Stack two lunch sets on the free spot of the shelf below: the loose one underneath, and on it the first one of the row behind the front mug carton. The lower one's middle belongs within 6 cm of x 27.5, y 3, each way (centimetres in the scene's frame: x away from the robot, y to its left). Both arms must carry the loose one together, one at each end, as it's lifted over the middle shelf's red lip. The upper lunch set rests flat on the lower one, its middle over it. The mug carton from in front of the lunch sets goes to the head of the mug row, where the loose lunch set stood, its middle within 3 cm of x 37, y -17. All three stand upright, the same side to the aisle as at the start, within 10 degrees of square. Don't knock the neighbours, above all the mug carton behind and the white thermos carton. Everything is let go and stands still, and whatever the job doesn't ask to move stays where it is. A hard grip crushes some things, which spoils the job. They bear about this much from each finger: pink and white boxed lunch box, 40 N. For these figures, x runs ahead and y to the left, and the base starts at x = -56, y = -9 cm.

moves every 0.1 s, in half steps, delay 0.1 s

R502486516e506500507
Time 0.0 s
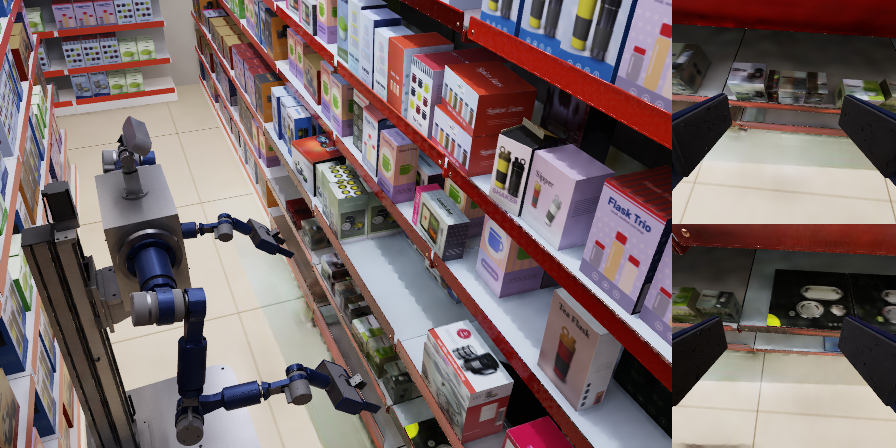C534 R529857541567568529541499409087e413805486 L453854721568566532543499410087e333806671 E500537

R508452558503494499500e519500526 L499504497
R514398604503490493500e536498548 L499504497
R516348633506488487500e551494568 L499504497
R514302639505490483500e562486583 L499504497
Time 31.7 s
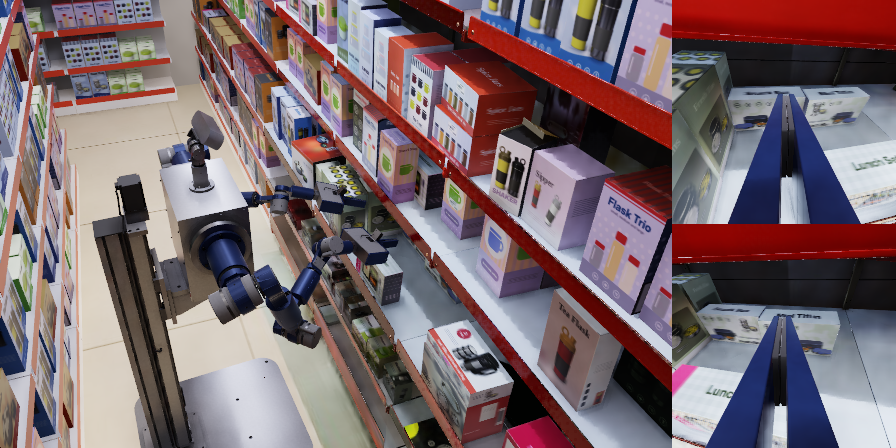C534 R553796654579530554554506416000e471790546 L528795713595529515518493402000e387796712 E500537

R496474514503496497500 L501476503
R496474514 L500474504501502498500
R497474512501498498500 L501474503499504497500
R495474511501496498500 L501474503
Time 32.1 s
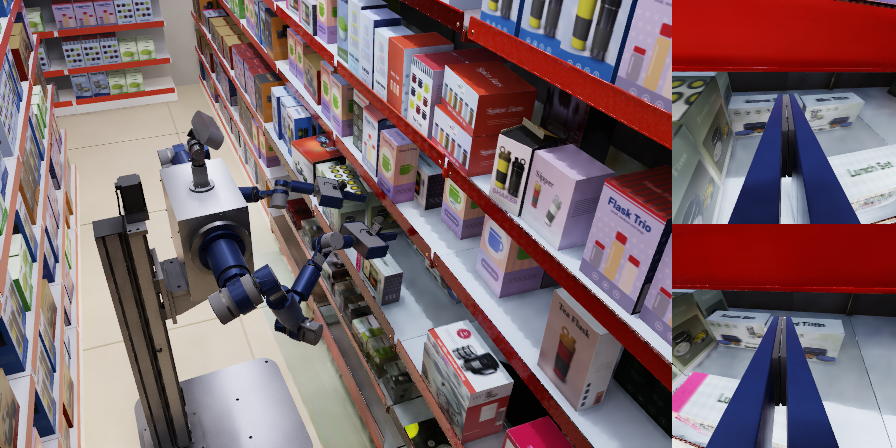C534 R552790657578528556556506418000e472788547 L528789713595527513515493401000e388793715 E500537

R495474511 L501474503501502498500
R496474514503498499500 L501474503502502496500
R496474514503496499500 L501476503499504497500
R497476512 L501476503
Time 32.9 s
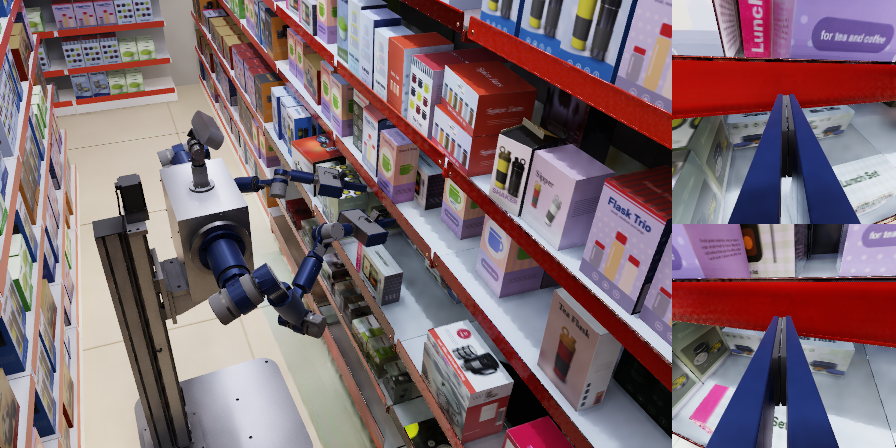C534 R550780662576525560560507420000e474786550 L529780714596525509511493401000e389788723 E500537

R497474512501496498500 L501474503500504496500
R496472514 L501474503
R497476512501498498500 L501476503
R497476512503498499500 L501476503501504498500
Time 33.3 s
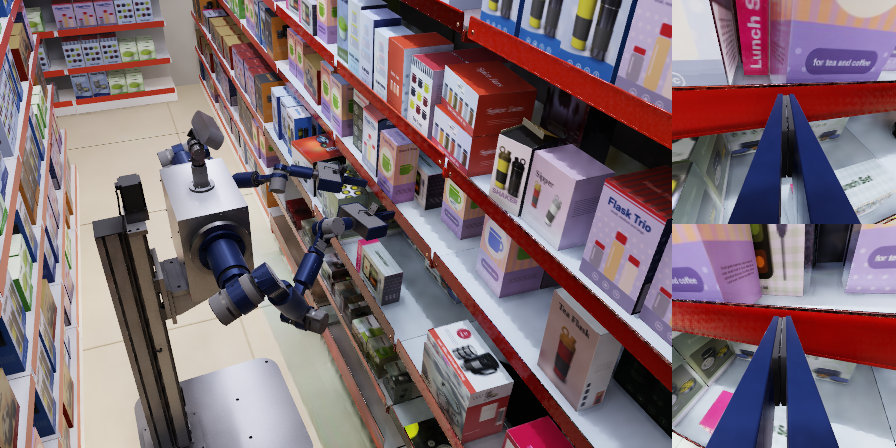C534 R550774665575523562562507422000e476783552 L529773714597523506508492401000e389785726 E500537

R497476512503496499500 L501474503
R496474514 L500474504499502497500
R497474512501496498500 L501474503499504497500
R494472513 L501474503
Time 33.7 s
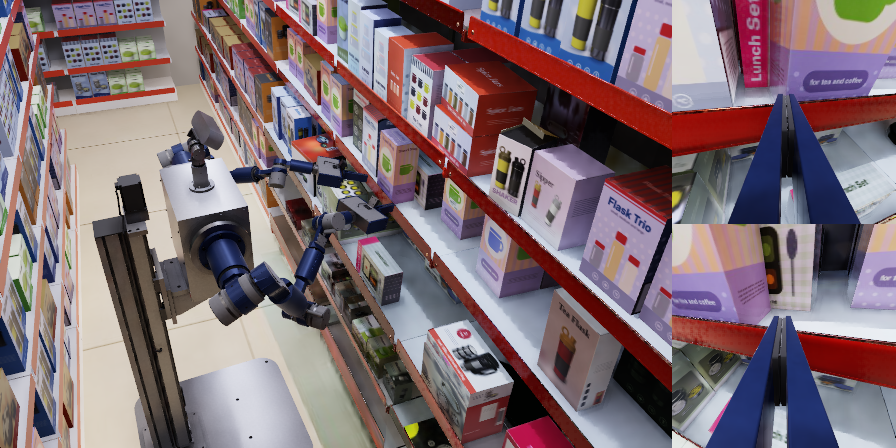C534 R549768668574521564564508424000e477781554 L529769715598522504506492400000e390782729 E500537

R494474513501498498500 L501472503501502498500
R496474514503496497500 L501472503502502496500
R497476512 L501476503501504498500
R498476510 L501476503499504497500
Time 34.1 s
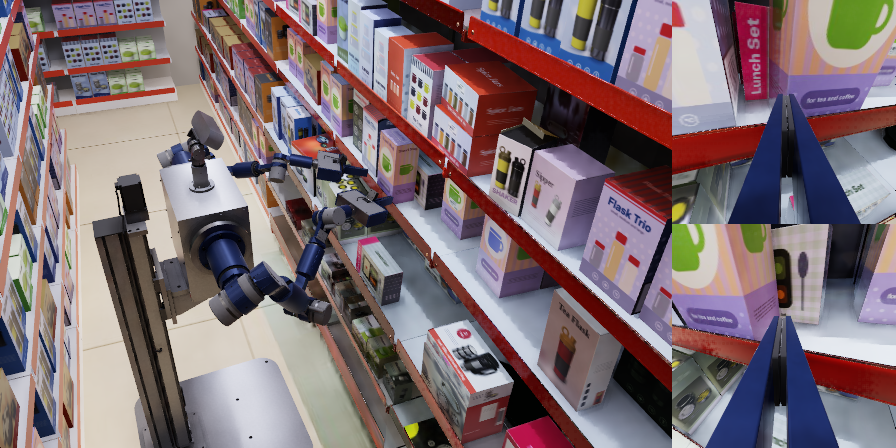C534 R548763670573519566566508425000e478779556 L529763715598520502503492400000e390778733 E500537

R497474512501498498500 L500474504
R496474514501496498500 L501476503501502498500
R497474512501496498500 L501474503501504498500
R497474512 L501474503
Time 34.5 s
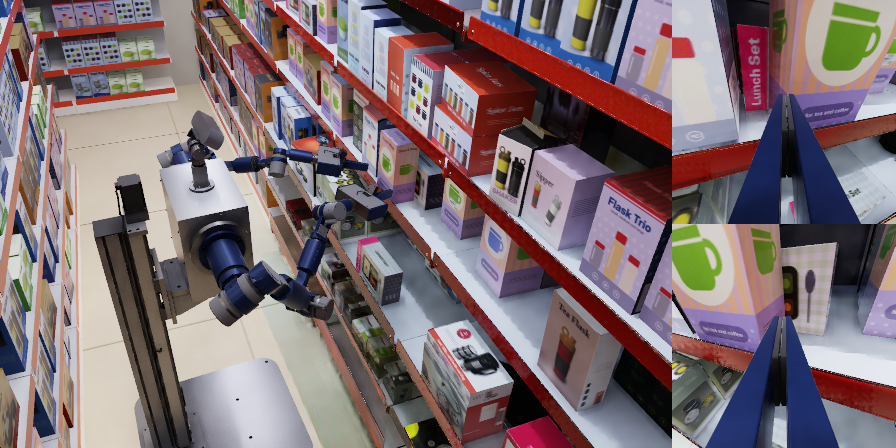C534 R547758672572518568567507427000e479777557 L529758716598518500501492400000e391774736 E500537

R497474512503496499500 L501472503499502497500
R497474512 L501474503499504497500
R497476512501498498500 L501476503
R496476514501496498500 L502474505501502498500
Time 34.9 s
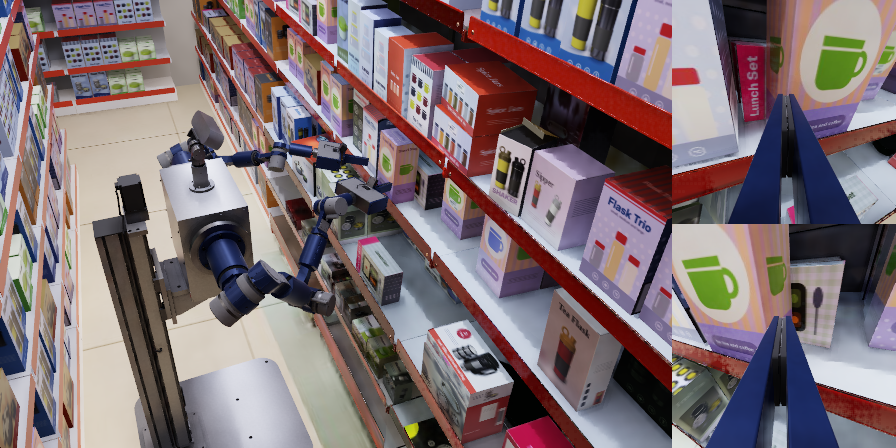C534 R547753675570517569569508428000e480774559 L530752716599517497498492400000e391770738 E500537

R496474514 L501474503502504496500
R497482507 L499482502
R498492504 L499492502
L500498500
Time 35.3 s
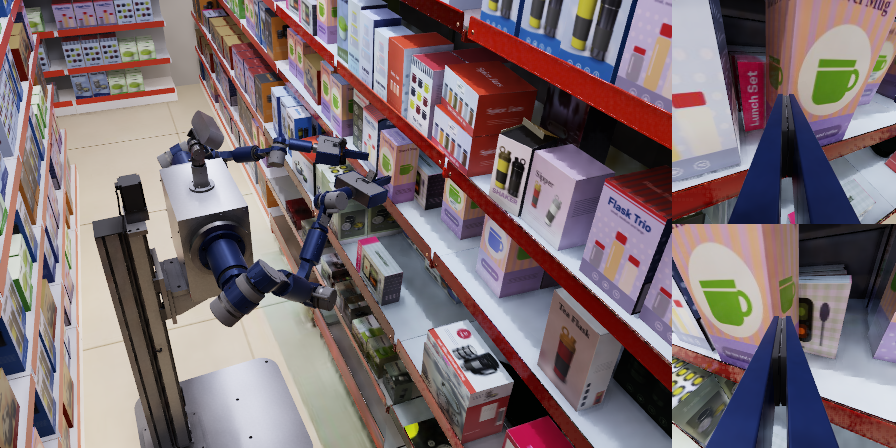C534 R546748677569516571570508429000e481772561 L530748716599515495496492400000e391767741 E500537

hold
hold
R512500503 L511500505
R523500508 L522500510
R526500511 L526498509
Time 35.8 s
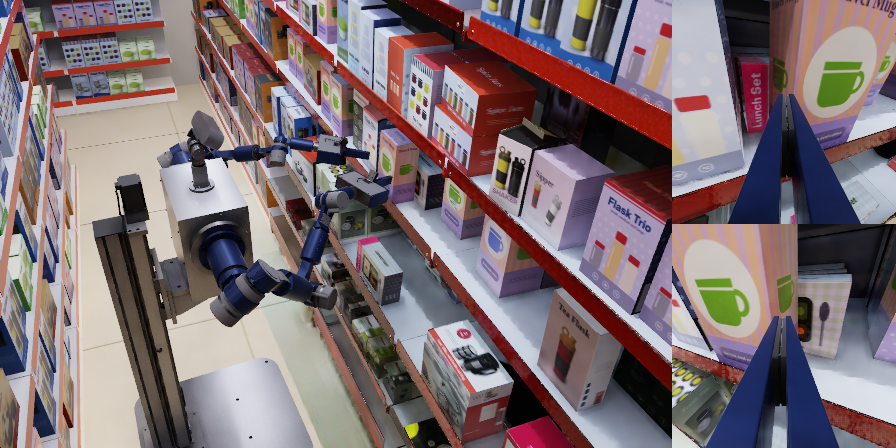C534 R548748678569516571570508429000e481771561 L531748718599515496497493400000e392766741 E500537

R518500508 L519498506
R518498508 L519498506
R522498510 L525500509
R526500509 L526500509
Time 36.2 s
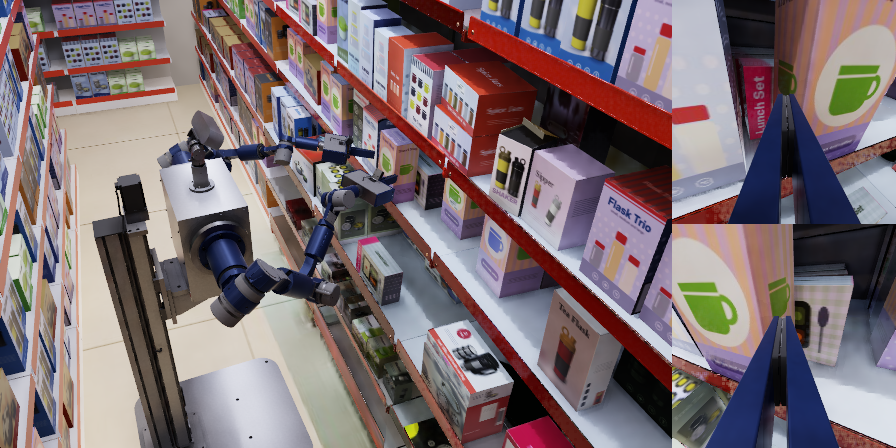C534 R552748680569516571570508429000e484768562 L536748720599515496497493400000e395765741 E500537

R526500509 L526498509
R526498511 L526498509
R526498511 L525498509
R524498510 L525498509
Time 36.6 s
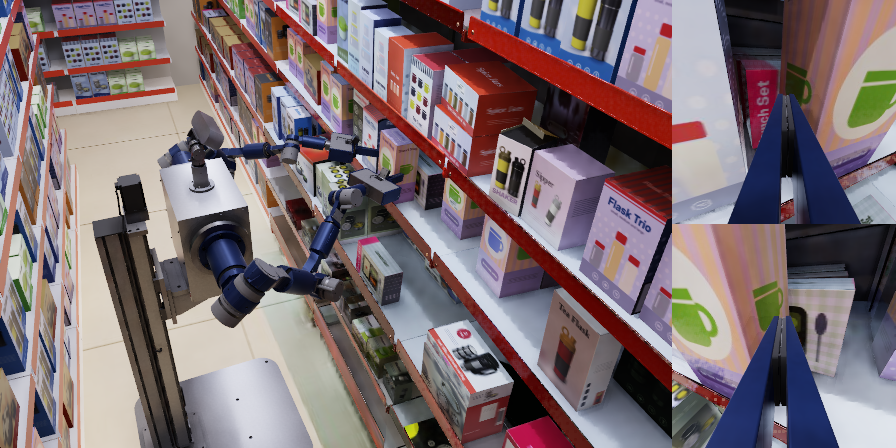C534 R557748682569516571570508429000e486765564 L541748722599515496497493400000e400763741 E500537

R526498509 L526498509
R526500509 L526498509
R524498510 L523498508
R508498517 L516498494
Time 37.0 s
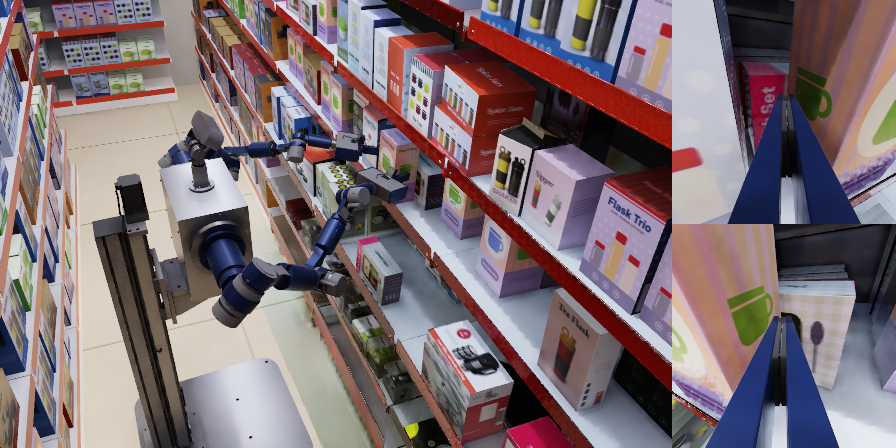C534 R563749684569516570570508429000e488761565 L547748724599515496497493400000e403762740 E500537

R496498520 L511498481
R491498520 L509500480
R494500513 L506500487
R493500512 L502500486
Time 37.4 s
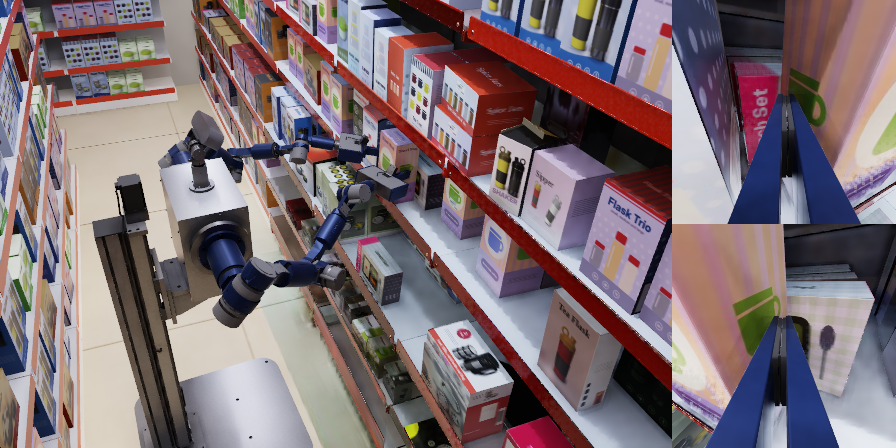C534 R563749688569516571570508429000e487757567 L549748722599516496497493400000e406763738 E500537

R491500511 L501500483
R490498513 L503498484
R490498513 L503498484
R487498514 L502498481
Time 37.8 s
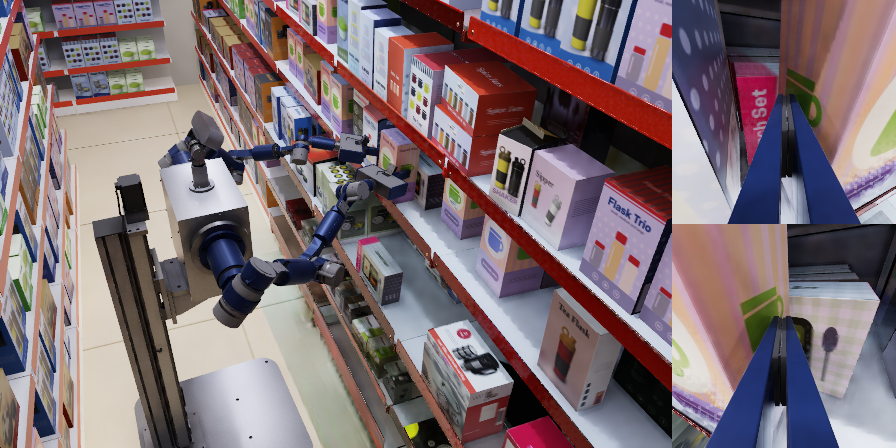C534 R563749688570517569569507428000e486755569 L549748722599516498499494400000e408764737 E500537

R488498512 L501498483
R489490510 L500492485
R489484510 L501486483
R488476508 L500478485
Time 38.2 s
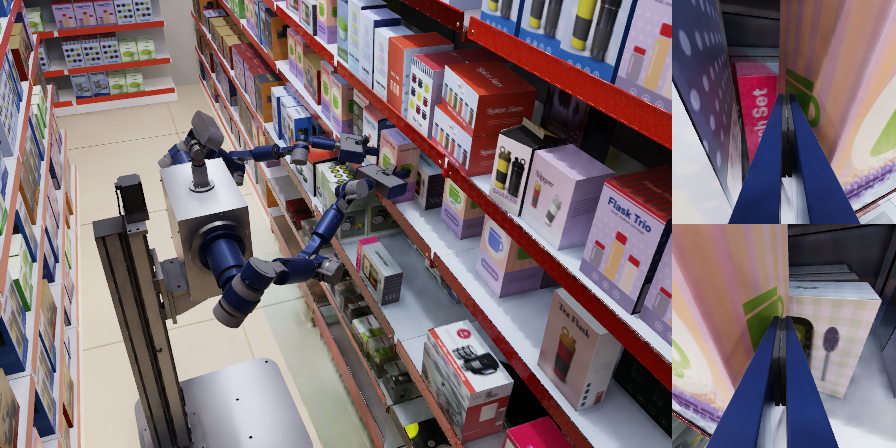C534 R563749689571517568568506427000e485754570 L549748722599517500501495400000e408764737 E500537

R488468508 L499470487
R488472508503498499500 L500472485496506498500
R491482507 L499484487496504498500
R491492507 L499492487
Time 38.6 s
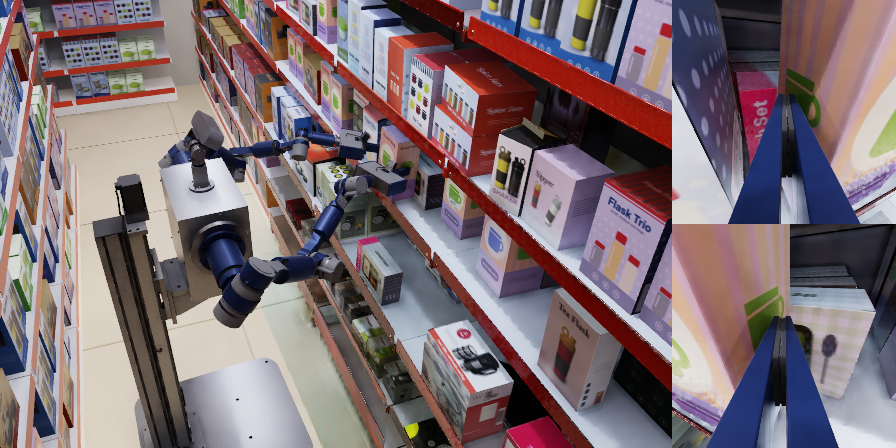C534 R563746689571518568568507427000e485752570 L549744721598517499500495400000e409761738 E500537

R490494509 L500496485
R490494509 L502496486
R490492509 L501496487
R490492509 L501494487
R490492509 L500496485
R490492509 L500496485
R490494509 L501494487
R492492508 L501494487
R491492507 L500496485
R490492509 L500496485
R490492509 L501496487
R490492509 L501496487
R492494509 L500494485
R496494498 L506494476
R499490487 L511496465
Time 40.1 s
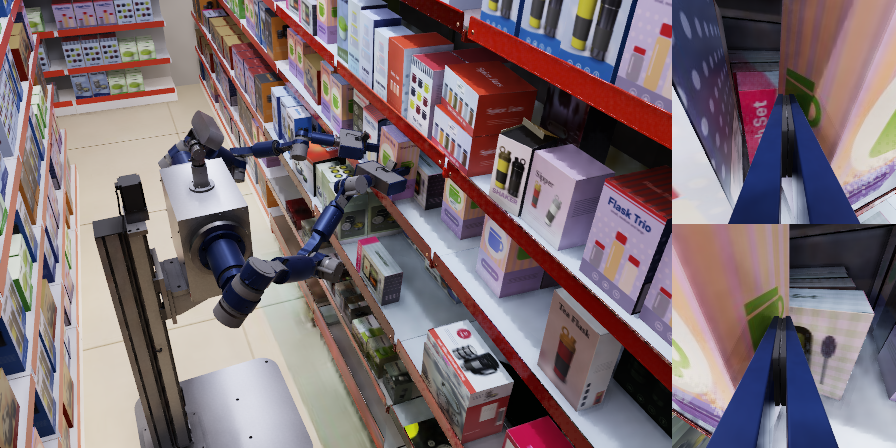C534 R563746688571518568568506427000e486753570 L549744721598517499500495400000e409762737 E500537

R502494481 L512496457
R500496485 L510496463
R500494485 L510494463
R501494483 L510494461
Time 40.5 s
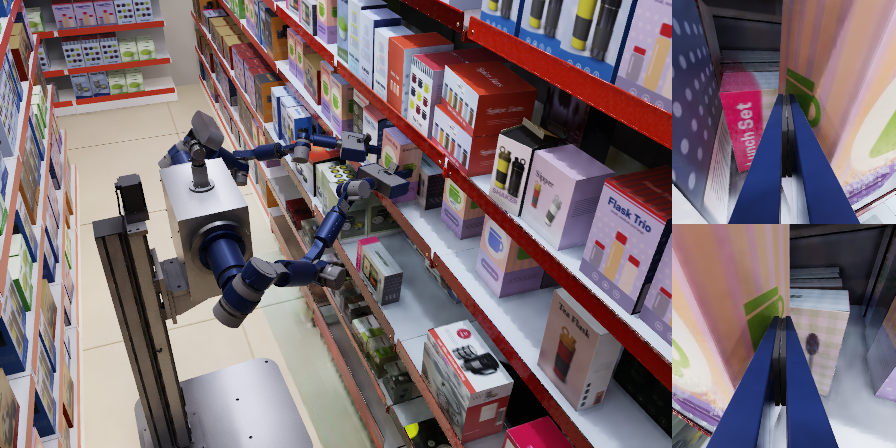C534 R564746684571518568568506427000e488757567 L551744717598517499500495400000e413764735 E500537

R504496482 L514496458
R504494482 L514496458
R504494482 L511496459
R502496481 L511496459
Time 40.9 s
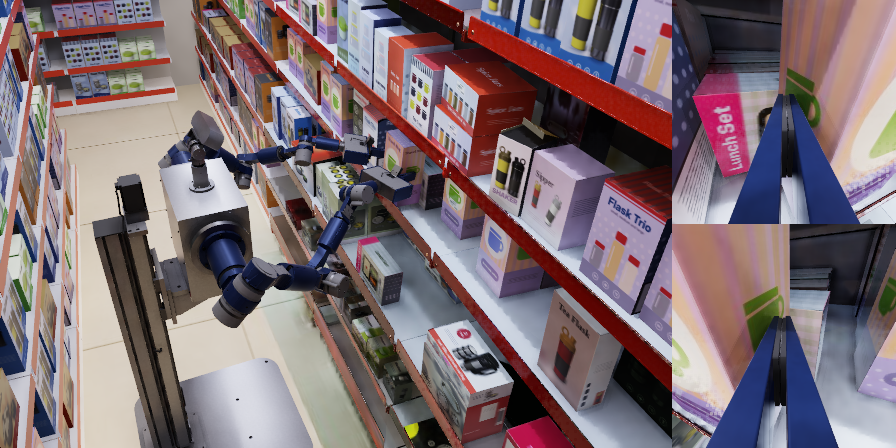C534 R567745678571518568568506427000e490761563 L553744711599517499500494400000e416765731 E500537

R499496487 L510496463
R500494485 L510496463
R501494483 L511496461
R504496482 L512496457
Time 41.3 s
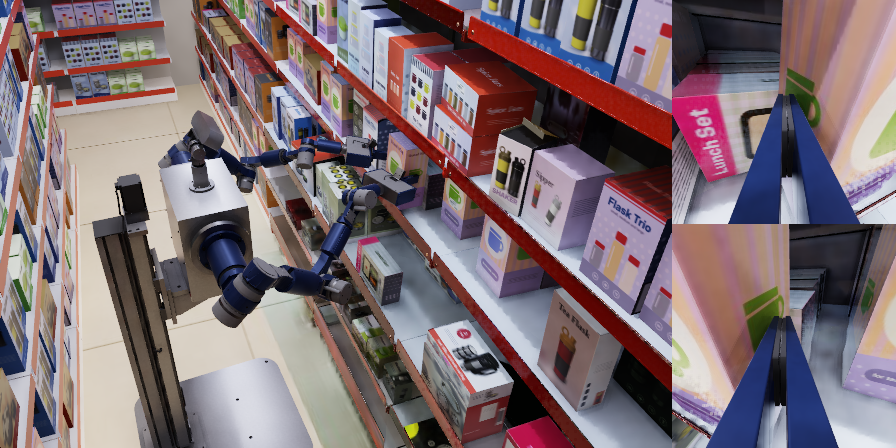C534 R569745674571518568568506427000e492764560 L555744707599517499500494400000e420767728 E500537

R504496482 L513496460
R502494481 L511496459
R502494481 L511496459
R504496482 L511496459
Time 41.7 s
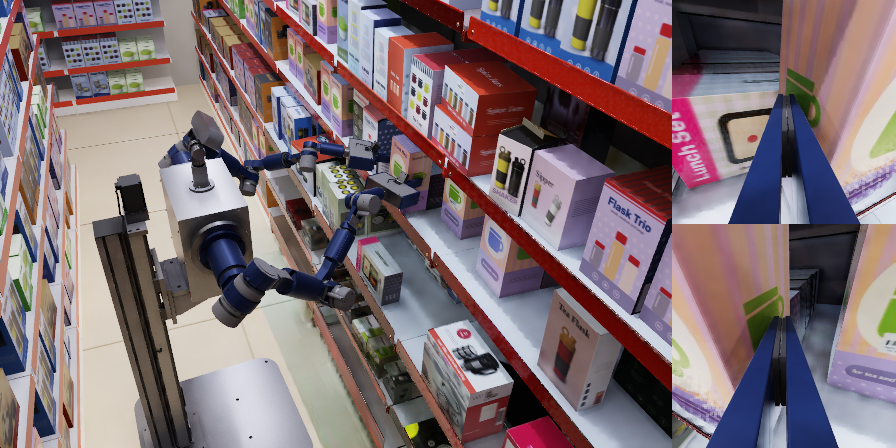C534 R571745669571518568568506427000e494766557 L557744702599517500501494400000e423768724 E500537

R500496491 L507496468
R498496490 L507496468
R500496485 L512496464
R504496482 L513496460
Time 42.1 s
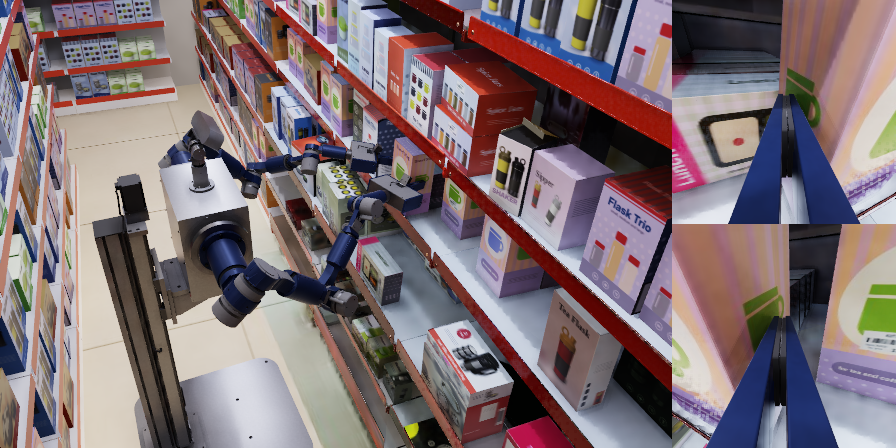C534 R573745664571517568568506427000e496769553 L559744697599517500501494400000e426769720 E500537

R504494480 L511496459
R503494479 L511496459
R502496481 L511496459
R502496486 L510496463
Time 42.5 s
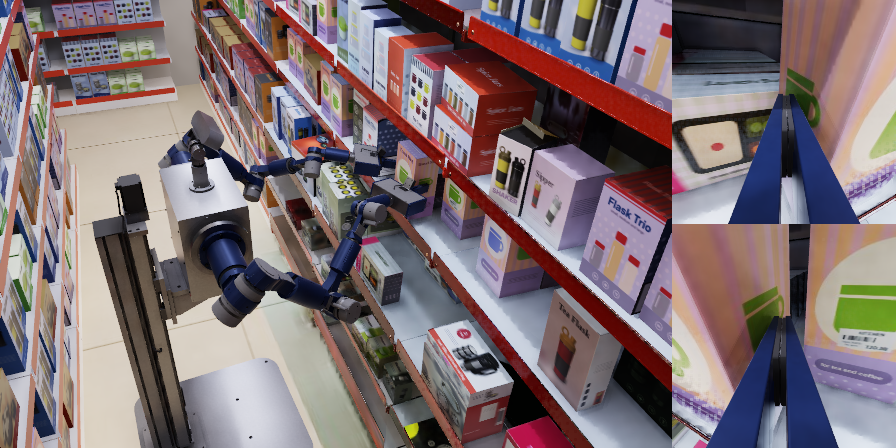C534 R575745659571517568568506427000e498770549 L561744692599517500501494400000e429769717 E500537

R502496486 L510496463
R503496484 L511496461
R504496482 L511496459
R504494482 L511496459
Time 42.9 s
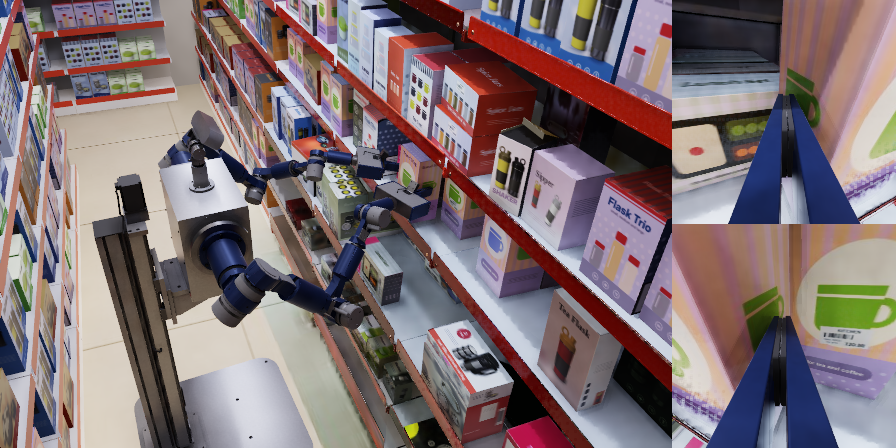C534 R577745654571517568568506427000e501772546 L564744687599517500501494400000e432770712 E500537

R504494482 L511496459
R504496482 L511496459
R503496484 L510496463
R501496483 L510496463
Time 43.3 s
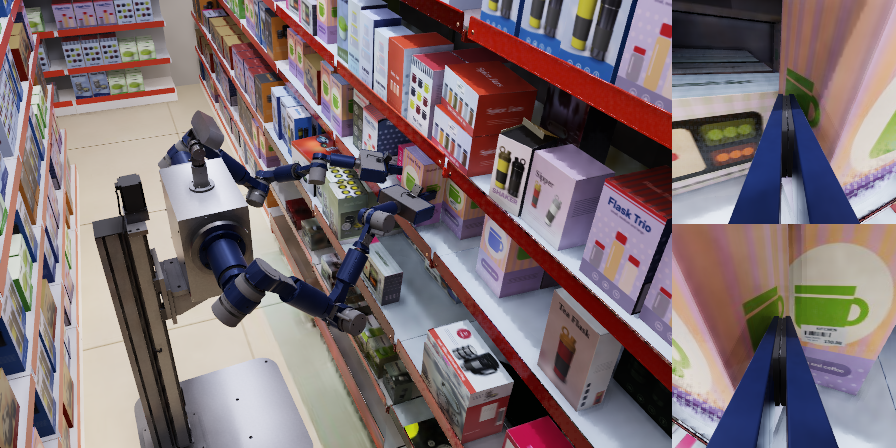C534 R580745648571517568568506427000e503773541 L566744681599517500501494400000e435770707 E500537

R501496483 L512496462
R504496482 L513496460
R504496480 L511496459
R504496480 L511496459
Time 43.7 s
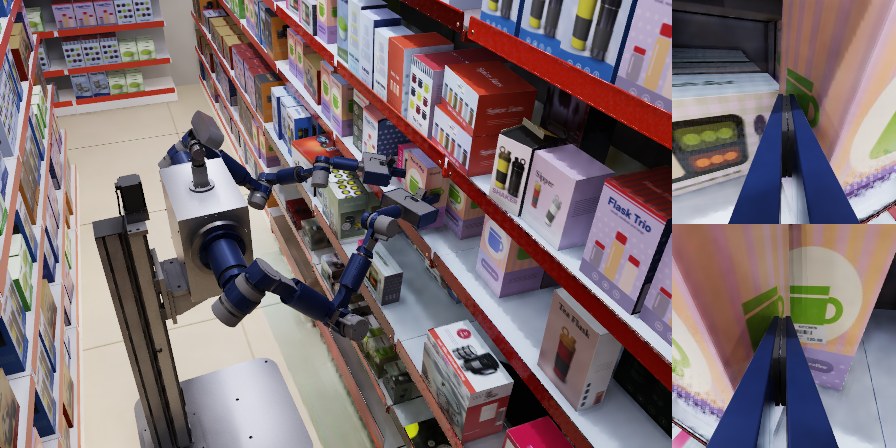C534 R582745644571517568568506427000e505774537 L569744677599517500501494400000e437770704 E500537

R504496482 L511496461
R504496482 L511496461
R500496489 L507496468
R500496489 L507496468
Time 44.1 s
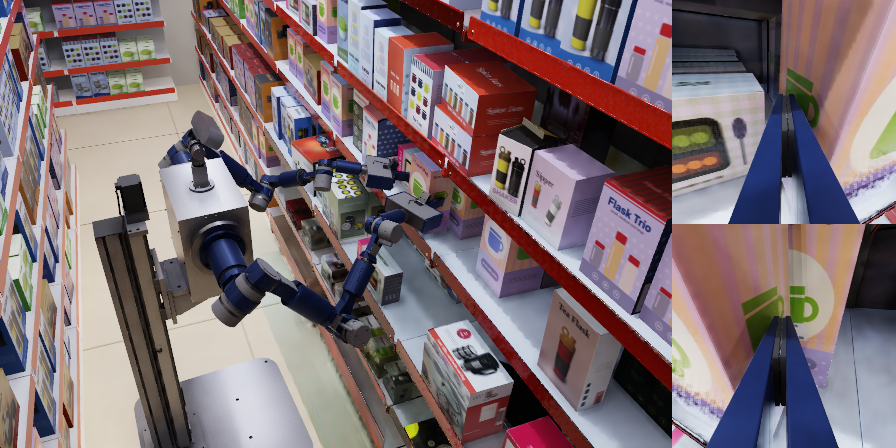C534 R584745638571517568568506427000e507775532 L571744671599517500501493400000e440769698 E500537

R502496486 L509496465
R504496482 L511496461
R503496484 L511496461
R502496486 L509494465
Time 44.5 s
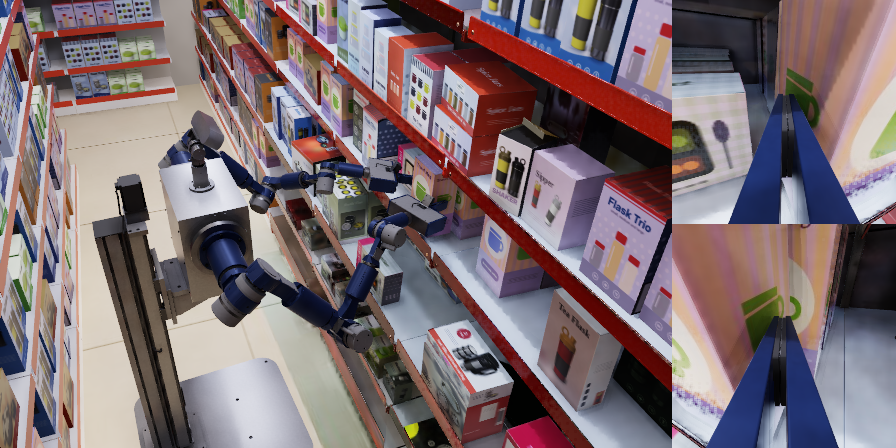C534 R586745634571517568568506427000e508775528 L573745667599517500501493400000e442769695 E500537

R501496487 L508494467 B501499494
R500496491 L508496468 B501499492
R499498493 L506498472 B501499492
R498500495 L505500474 B501499495
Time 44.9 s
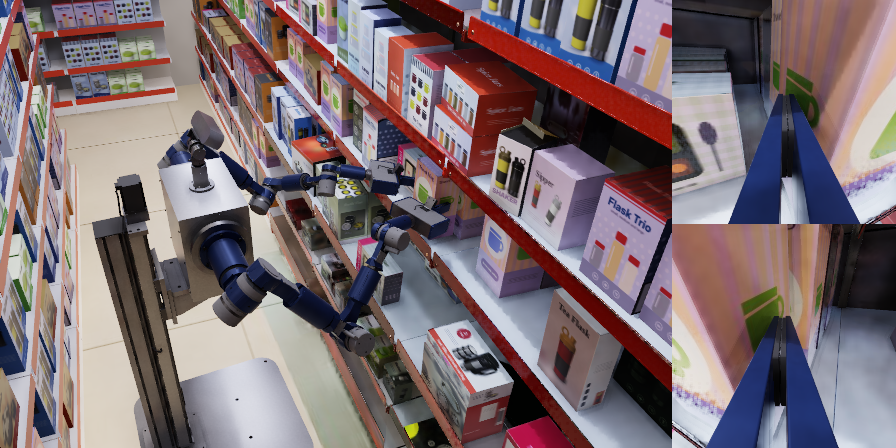C534 R588745631571517569569506428000e510775526 L574745664598517501502493400000e442768692 E500537

R497500497 L505502474
R497500497 L504500476
R496500498 L503500477
R496500500 L503500477
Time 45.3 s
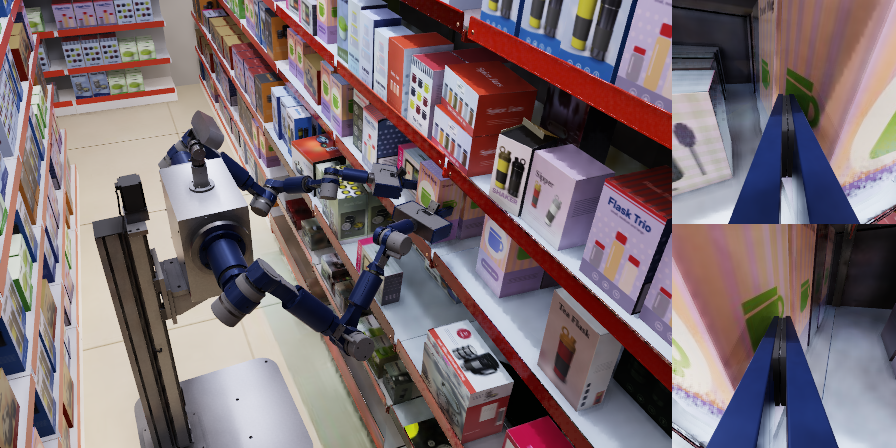C534 R589746627571517568568506427000e510776522 L576746660599517500501493400000e444768689 E500537

R494500499 L503498479
R493498501 L502498481
R493500506 L500500485
R492502508 L499502487
